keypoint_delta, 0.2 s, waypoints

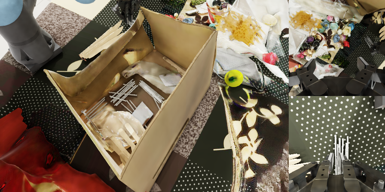R -66 588 653, 0 100 0, 76 0 65, 14. L 173 285 658, 1 100 -3, -99 0 -12, 85. Camera 615, 0 89 45, 100 0 0

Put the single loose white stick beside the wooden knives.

R500500500496500496504500504 L500500500
